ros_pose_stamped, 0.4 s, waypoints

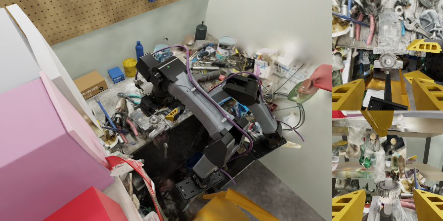R 303 235 193, -22 95 21, 97 22 3, 58. L 281 282 283, 30 10 -95, 31 -95 0, 56. Camera -105 425 827, 52 -27 -81, -45 -89 0
right_pose: {position: {x: 0.3030, y: 0.2353, z: 0.1926}, orientation: {x: -0.382, y: -0.499, z: -0.493, w: 0.602}}
right_gripper: {position: 0.0575}
left_pose: {position: {x: 0.2808, y: 0.2820, z: 0.2832}, orientation: {x: -0.976, y: -0.152, z: -0.156, w: 0.026}}
left_gripper: {position: 0.0559}

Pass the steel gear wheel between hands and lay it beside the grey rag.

right_pose: {position: {x: 0.3070, y: 0.2435, z: 0.1874}, orientation: {x: -0.394, y: -0.485, z: -0.488, w: 0.610}}
right_gripper: {position: 0.0580}
left_pose: {position: {x: 0.2809, y: 0.2821, z: 0.2832}, orientation: {x: -0.976, y: -0.152, z: -0.156, w: 0.026}}
left_gripper: {position: 0.0563}
